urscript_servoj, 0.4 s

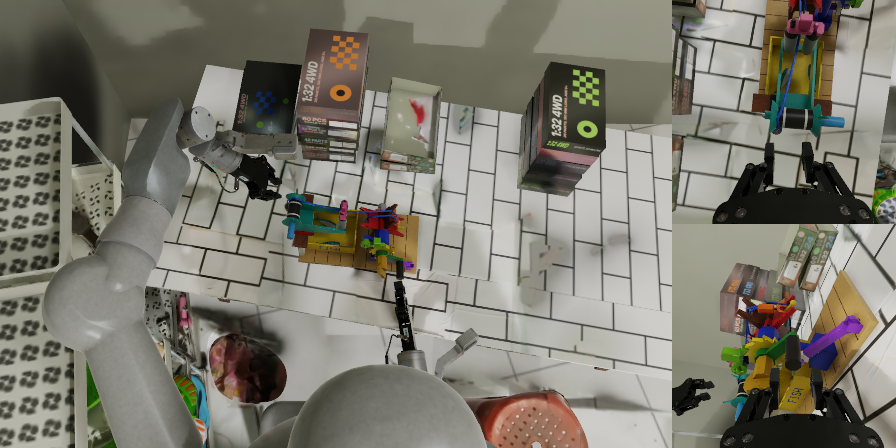R joints -13 31 -50 -107 91 -48 0, 389 -97 83, 99 12 -6, -3 -26 -96, 28. L joints -103 26 125 -45 -62 4 -76, 566 173 211, 1 -51 -86, -100 -1 0, 25. Camera 68 54 1236, 38 -1 -93, 2 -100 2
servoj([-0.2339, 0.5340, -0.8725, -1.8758, 1.5916, -0.8311, 0.0059]) # right
rq_move(152) # right
servoj([-1.7980, 0.4472, 2.1834, -0.7829, -1.0778, 0.0758, -1.3189]) # left
rq_move(163) # left

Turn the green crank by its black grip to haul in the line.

servoj([-0.2650, 0.5494, -0.8803, -1.9002, 1.5814, -0.8485, 0.0153]) # right
rq_move(149) # right
rq_move(161) # left
